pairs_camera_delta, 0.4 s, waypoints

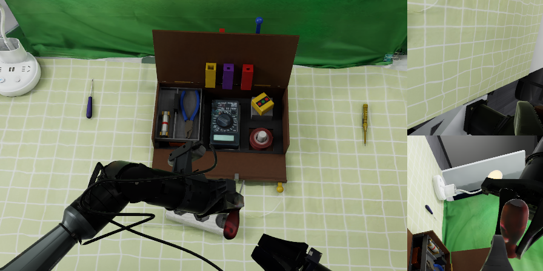R 99 192 742, -85 -49 22, 13 -58 -80, 46. L 55 122 786, 79 26 56, 62 -36 -70, 24. Camera 1027, 0 -42 -91

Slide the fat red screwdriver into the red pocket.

R: position x=+0 y=-1 z=-2 rotation rx=+0.5 ry=-0.1 rz=+0.3 grip=+1 | L: position x=+2 y=+4 z=-6 rotation rx=-0.2 ry=+1.1 rz=+0.2 grip=-13
